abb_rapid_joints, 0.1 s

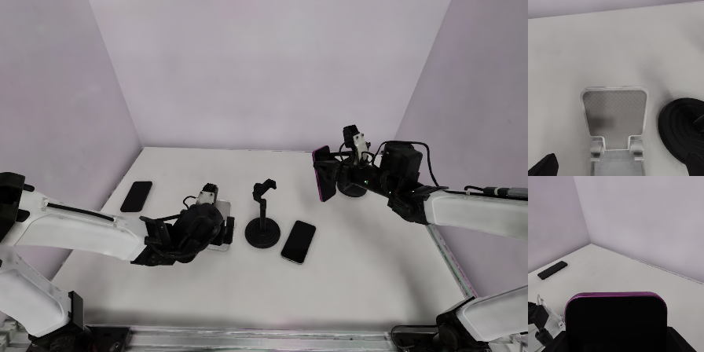R joints 26 79 43 27 -19 4, 368 -161 261, 69 70 -15, 69 -71 -14, 71. L joints -60 88 39 7 -42 -31, 282 136 121, 85 -16 -49, -18 -98 0, 93. Camera -171 3 672, 75 0 -66, 1 -100 2
T_ROB_R: MoveAbsJ [25.6,79.1,43.0,27.1,-19.3,4.5], vmax, fine, tool0;
T_ROB_R: g_MoveTo 70.5;
T_ROB_L: MoveAbsJ [-59.8,88.2,39.5,7.2,-41.7,-30.5], vmax, fine, tool0;
T_ROB_L: g_MoveTo 92.6;

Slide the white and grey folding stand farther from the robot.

T_ROB_R: g_MoveTo 29.2;
T_ROB_L: MoveAbsJ [-59.4,88.9,39.5,8.2,-41.4,-30.0], vmax, fine, tool0;
T_ROB_L: g_MoveTo 93.7;
